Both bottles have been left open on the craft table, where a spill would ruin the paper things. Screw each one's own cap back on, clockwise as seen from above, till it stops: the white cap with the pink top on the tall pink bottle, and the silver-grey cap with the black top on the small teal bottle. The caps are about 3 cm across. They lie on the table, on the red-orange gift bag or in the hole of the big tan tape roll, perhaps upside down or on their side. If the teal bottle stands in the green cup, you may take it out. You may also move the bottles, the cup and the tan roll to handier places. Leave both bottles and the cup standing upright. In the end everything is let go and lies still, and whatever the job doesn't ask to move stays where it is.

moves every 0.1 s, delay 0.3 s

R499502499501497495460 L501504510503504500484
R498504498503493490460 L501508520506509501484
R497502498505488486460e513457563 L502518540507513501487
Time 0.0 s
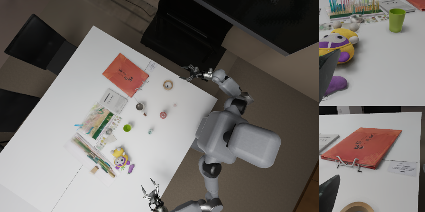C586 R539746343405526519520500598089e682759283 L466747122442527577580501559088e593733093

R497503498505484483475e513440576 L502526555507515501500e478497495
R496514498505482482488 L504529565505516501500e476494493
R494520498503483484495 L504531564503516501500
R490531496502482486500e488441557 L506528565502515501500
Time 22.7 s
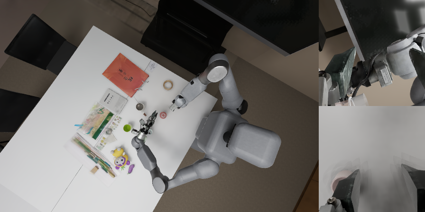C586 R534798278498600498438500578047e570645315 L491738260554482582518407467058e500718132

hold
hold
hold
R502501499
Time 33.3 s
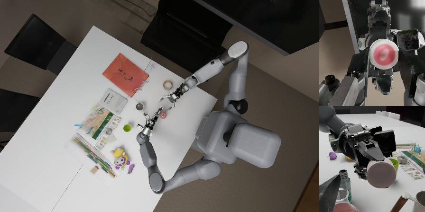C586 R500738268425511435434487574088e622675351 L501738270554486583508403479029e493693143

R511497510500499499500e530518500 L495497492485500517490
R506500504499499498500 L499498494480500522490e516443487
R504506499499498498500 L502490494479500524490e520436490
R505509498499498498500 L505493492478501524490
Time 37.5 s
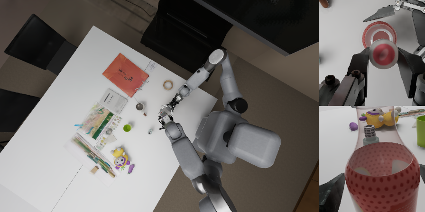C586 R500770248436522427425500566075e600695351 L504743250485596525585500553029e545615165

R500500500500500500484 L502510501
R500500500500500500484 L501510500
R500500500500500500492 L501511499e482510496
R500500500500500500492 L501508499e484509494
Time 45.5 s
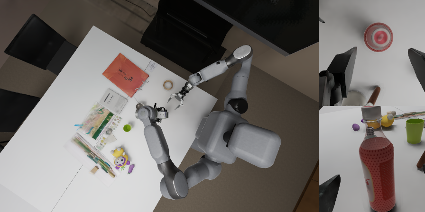C586 R519760270435522427425500566088e640692352 L501731253530596498496500400056e510640172

hold
hold
hold
hold
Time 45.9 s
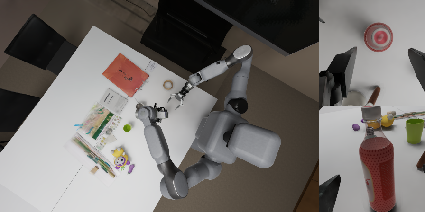C586 R519760270435522427425500566088e640692352 L501731253530596498496500400056e510640172

done
